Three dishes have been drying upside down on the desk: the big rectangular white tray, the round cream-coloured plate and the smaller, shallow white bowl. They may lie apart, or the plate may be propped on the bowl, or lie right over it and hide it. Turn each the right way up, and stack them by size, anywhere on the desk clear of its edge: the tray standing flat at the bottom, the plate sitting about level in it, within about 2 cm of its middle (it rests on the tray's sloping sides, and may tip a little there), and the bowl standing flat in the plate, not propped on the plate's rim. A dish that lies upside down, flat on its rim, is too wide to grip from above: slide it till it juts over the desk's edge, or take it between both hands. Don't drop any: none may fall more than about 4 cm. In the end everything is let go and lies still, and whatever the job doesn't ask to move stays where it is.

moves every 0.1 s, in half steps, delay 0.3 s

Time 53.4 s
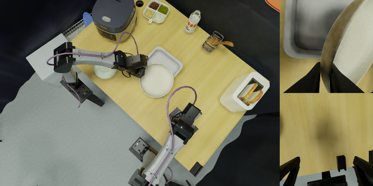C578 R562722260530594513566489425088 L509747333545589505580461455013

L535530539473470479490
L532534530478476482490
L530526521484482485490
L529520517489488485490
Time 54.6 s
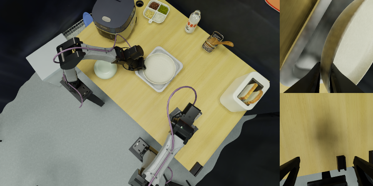C578 R562722260530594513566489425088 L512757345558582498582442498013

L515506505
L515504505
L515506505
L515506505
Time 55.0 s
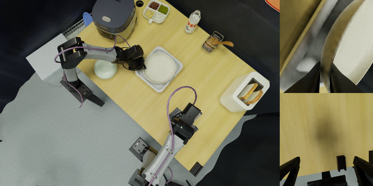C578 R562722260530594513566489425088 L512759346558581497581442500013

L515506505
L515504505
L515504505
L514502504
L512500505
L511498503
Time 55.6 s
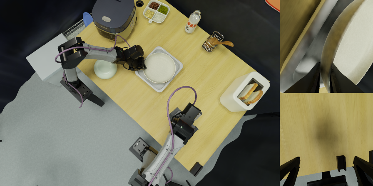C578 R562722260530594513566489425088 L512759346558581497581441500013

L511500503
L511500503
L511500503
L511500503
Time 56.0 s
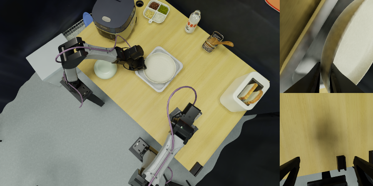C578 R562722260530594513566489425088 L513759346559581497581441500013

L511500503
L511500503
L511500503
L511500503
L510500502
L507498502
L507496502
L504496502
L504496502
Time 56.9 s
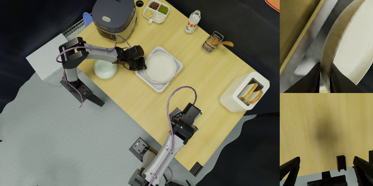C578 R562722260530594513566489425088 L513760346559581498581441500013

L504496502
L504496502
L504496502
L504496502
L503496500
L503496500
L504496502
L504496502
R478508517500488492500 L503502506
R454514533499476484500 L502508511
R450518534498476483500 L502510511
R447526534497476481500 L499514511
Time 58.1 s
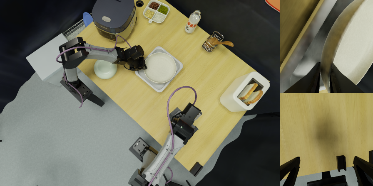C578 R562722260531594514566489426088 L513760346560580498580440500013

R450530537496476477500 L501518507
R460526528497482481500 L500514503
R460526530497480479500 L499520501
R459524532497478476500 L494524500
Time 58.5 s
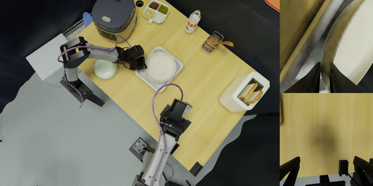C578 R553723267536591520576483438088 L514762347560580498580440501013

R463524525495482480500 L494522500
R459528526497480479500 L492520500
R456530529496478474500 L493514501
R461532522494482478500 L493514498
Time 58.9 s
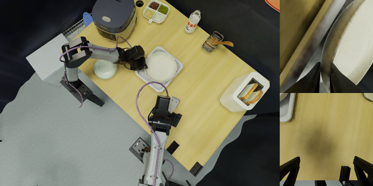C578 R544725273542587526584474451088 L514764348560580499580440501013

R455534524496480477500 L493512498501502501520
R453532523496480474500 L493512498501502501520
R457532517496480477500 L490512498500502503517
R451534517497478476500 L468510497499502511500
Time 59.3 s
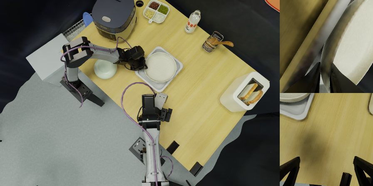C578 R536727278546583532587466464088 L515764348561579499579439501014

R450534516500478473500 L456498499499500511500
R455532513500482476500 L455496498499500511500
R450532513501480475500 L439474498499500511513
R448530511503478473500 L431454498501502510513
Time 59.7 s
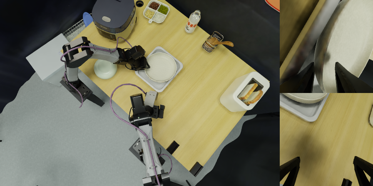C578 R527730282549578539587457477088 L516763348564577498577436500031

R451530509503480476500 L432456496501502510508
R454530506503482476495 L423460507502502511500
R459528508504482475495 L417470515503502516500
R450528507504480475500 L404476522503500519500
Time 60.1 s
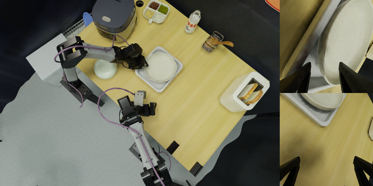C578 R516734285550573547585448490088 L512757349564576499576436501044

R447530507504478472500 L395480521503500519500
R449530506504478472500 L390488515503500519500
R449528506504476472500 L386496514503502521500
R449528506506476471500 L383504508503502521500
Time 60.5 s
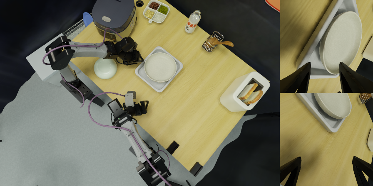C578 R506736288550567555581441499084 L504748354564576502576436501044

R446528506505474469500 L384508505503502521500
R446530506505474469500 L381512499502502523500
R443530505505474469495 L383516492502502523506
R443528508506476468495 L383520487500502524506
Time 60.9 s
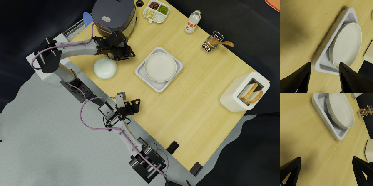C578 R495740290548560564574433507084 L490744359562579507579438502044

R439526509506476468500 L381524481499500525500
R436524512507474466500 L381530475497498530512
R430520515509474468500 L381536470495496534512
R431520513510476469500 L387540467495496537506
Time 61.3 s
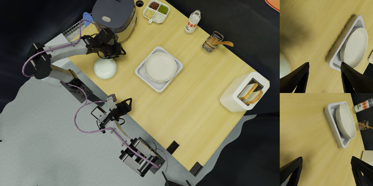C578 R485744291545554572564425516080 L475743362557581511582442502050

R428524513509476468500 L410542471496494544514
R427530512508476464500 L432540475497492548514
R437528511507478466500 L450536477496492547508
R437534511508478464500 L465528494499488547515
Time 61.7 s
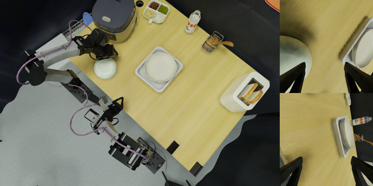C578 R473749292541546579551417522080 L462744361549586513586450505064

R436538509508478461500 L472518511505482547515
R441536510508482464500 L475514517506482543509
R446544508506482465500 L443516524505482541500
R456546510506486465500 L415518531505482541500
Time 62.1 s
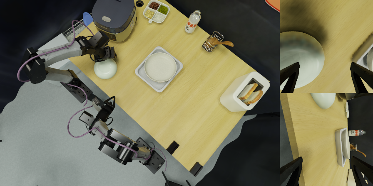C578 R463754294537539584535410526080 L458749359533593514594465508084

R458548510506486465500 L402518529502486541500
R470538505506490471500 L417516521501490537500
R484520501505494479500 L431516516500496533500
R494506500504498486500 L441516515498498531500
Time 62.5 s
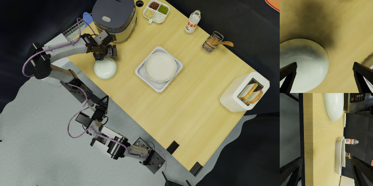C578 R454761297534533588519406527080 L455750364519596519596478515089

R500504497505498490500 L445516517497498530500
R503508495502500490500 L450514513497498527500
R507512493502500490500 L454510509497500524500
R509514492501500489500 L456508505497500524500
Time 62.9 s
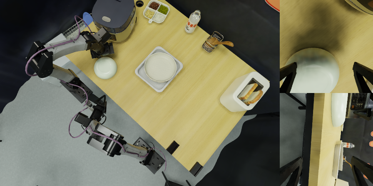C578 R450764298533529590511404527080 L449753369509597520597487520089

R509514492501500489500 L459508505497500524500
R509514492501500489500 L460508504496500522500
R509514492500500492500 L457508503496498522500
R510514491500500492500 L459506499497500521500
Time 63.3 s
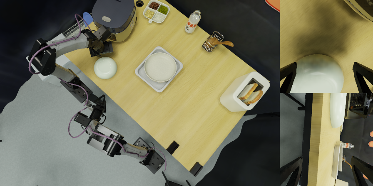C578 R449763298533529590511404526080 L446754372504598521597491521089

R510514491500500492500 L465504494496500520500
R510514491499500490500 L468502491496502517500
R510516491499500490500 L469502490496502517500
R510514491499500490500 L471502489496502517500
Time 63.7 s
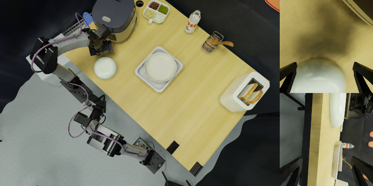C578 R449763298532528590511404526080 L444755374501598521597494523089

R510514491499500490500 L471500489495502515500
R510514491499500490500 L471500489495502515500
R510516491499500490500 L471502489495502515500
R510516491499500490500 L471502489495502515500
R510514491499500490500 L471502489495502515500
R510514491499500490500 L471502489495500515500
R510514491499500490500 L471502489495500515500
R510516491499500490500 L471502489495500515500
R510516491499500490500 L471502489495500515500
R510514491499500490500 L471500489495500515500
R509512492500500492500 L475500490496500514500
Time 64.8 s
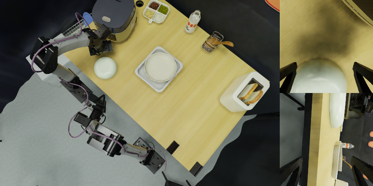C578 R449763298533528590511404526080 L444756374500598521597495522089

R510510493499500493500 L481500490497502511500
R510512493499500493500 L485502492497502508500
R509512492499500493500 L485502492497502508500
R509512492499500493500 L486502494498502507500
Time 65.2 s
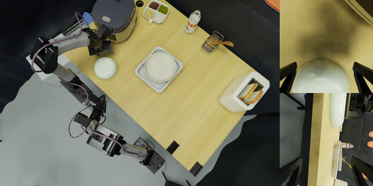C578 R449763298533528590510404526080 L443755374498598521597498523089

R509512492499500493500 L488530492498502507500
R510512493499500493500 L488560492497502505500
R510512493499500493500 L485560489495502507500
R509510495 L489562475495502507500
R507510493 L498554467
R506508495 L501542450
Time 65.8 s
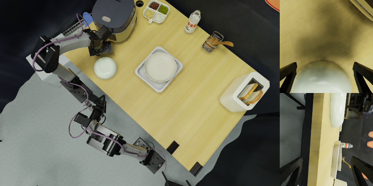C578 R450763298533527590509404526080 L442759374496598520597500522089

R506510495 L503530438
R507508496 L507512427
R507508496 L507504418501494501500
R507508496 L505502407501494501500
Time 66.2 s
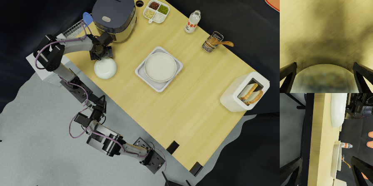C578 R450764298533527590509404526080 L442767369495598519598501521089

R507508496 L501502402498492504500
R507508496 L494504403497490505500
R507508496 L488504403498488507500
R507508496 L484504407497488508500
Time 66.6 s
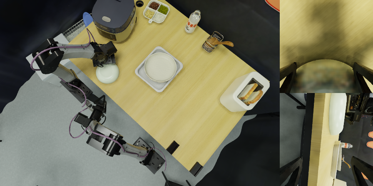C578 R450764298533527590509404526080 L447767358498598521598499517089

R507508496 L480504418497488508500
R504504496 L475504434498486510500
L470504457498488510500
L471504464498490510500
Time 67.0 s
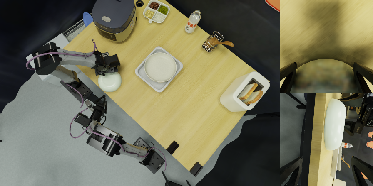C578 R450764297533527590508404526080 L452767344499598521599498517089

L471504467498492510500
L474504465498494510500
L475504466498496510500
L473504470498496510500
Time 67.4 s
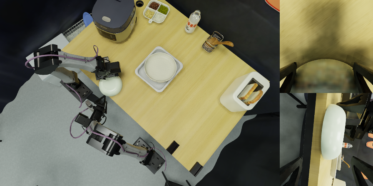C578 R450765297534527590507404526080 L452767338498598521598498520089

L475504472498496510500
L475504472497496511500
L476504473497496511500
L476504479497498511500
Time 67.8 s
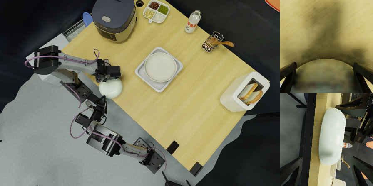C578 R450765297534527590507404526080 L453767334498598522598497521089

L474504483497498511500
L475506487497498511500
L474506489497498511500
L474506489497500511500
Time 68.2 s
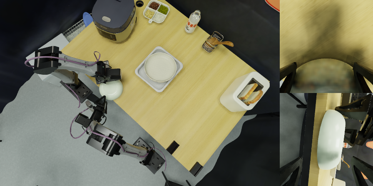C578 R450765297534527590507404526080 L453767332498597522598497522089

L475504487497500511500
L475504487497500511500
L474504489497500511500
L474504489497500511500
L475504490497500511500
L475504490497500511500
L475504490497500511500
L475504490497500511500
R501500507500504500500 L467488514497504511500
R505500514 L458472537497508511500
R505500520501508501500 L456456559498512510500
R500494521501508504500 L469460546500514506500
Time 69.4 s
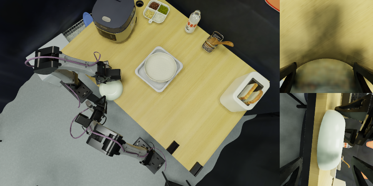C578 R451765297534527590507404526080 L453767332497598522597498523089

R501492526501508504500 L470460548503524506500
R504490529503510503500 L465462553502530509500
R508492530501510501500 L457456568504532507500
R504492526501508501500 L467462553505528506500
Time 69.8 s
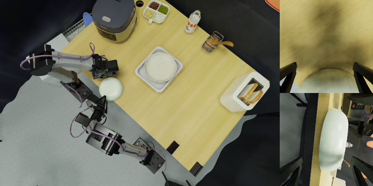C578 R451766298535527590507404526080 L448763339495598521598501522089

R506490527501510501500 L475454547507538507500
R505492530503510503500 L477446550508544509500
R504492531503510503500 L479444551510540508500
R503468524503508506487 L493430546512546505500
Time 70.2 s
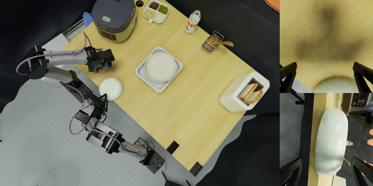C578 R452766300539527588508404526080 L443757348495598521599503513089

R498444518504506507487 L504420537511554506500
R496412528508504512479 L514406533512560505500
R496380541510504518485 L517400533512560505500
R504360561512502519481 L501408534512560508500
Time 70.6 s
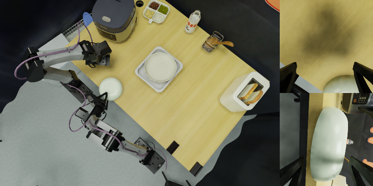C578 R453765303542527587508404526071 L442749354498597524600504495089

R512356570512502516489 L487416539514560509500
R518372577508500512485 L478418544514560509500
R523390579504498507490 L482414543514562509500
R521410578503494506488 L491436529510550505500
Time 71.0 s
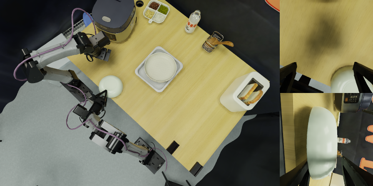C578 R454753307542526587512403523046 L445735361504596529595505469089

R518418577503494506493 L498464513507534502500
R516424575504492507489 L499490499503522503500
R513430572505492509492 L500494497503512500500
R509434570507492510486 L500492500503508497500
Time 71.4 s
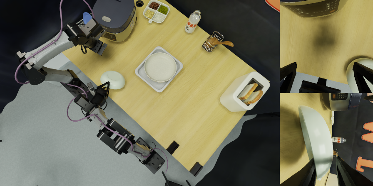C578 R460742317545525586513403521029 L443724367508594532585510449089

R505442565507490510488 L501492501503506497500
R501452558505490509491 L503492503504504496500
R492468539500486506495 L503492503504504496500
R488478535497486505488 L504492504504502496500
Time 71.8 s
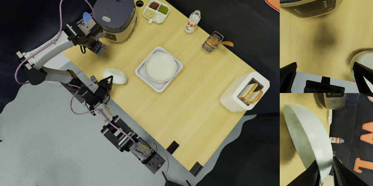C578 R465737326547524585512403520017 L442724367508595531582512444089

R488482532497486505488 L504492504504502496500
R491486532497486505490 L504492504504502496500
R491492532496486504492 L504492504504502496500
R497492535496488504492 L504490504504502496500
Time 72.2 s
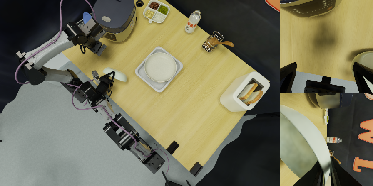C578 R467733331547522585513402518010 L442724366507595531581512443089

R501492537497490505492 L504492504504502496500
R500492535497490505492 L504492504504502496500
R497492530498492504492 L504492504504502496500
R494492524498492504492 L504492504504502496500
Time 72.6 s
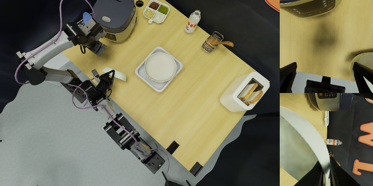C578 R467733333545523586512403520009 L442724366507595531581512443089

R492492521500494503492 L504492504503502495500
R492492521501494504492 L504492504503500495500
R492492521501494504492 L504492504503500495500
R493492519500494506492 L503492506504500496500
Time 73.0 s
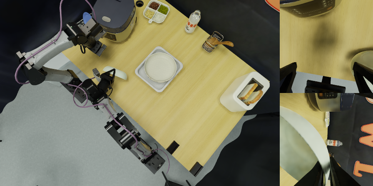C578 R468733334545524586512403521009 L442724366508595531581512442089

R493492519500494506492 L504492504504500496500
R493492519500494506492 L503492506504500496500
R493492519500494506492 L503492506504500496500
R493492519501494504492 L503492506504500496500
R493494517501494504492 L503492506504500496500
R492494512501496504492 L503492506504500496500
R492494510 L504492504504500496500
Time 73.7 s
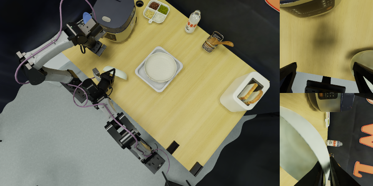C578 R468733335544525586512403521009 L442724366508595531581512442089

R494494508 L503492503
R494494508 L501496504
R495494507 L500498503
R494494508 L501498504
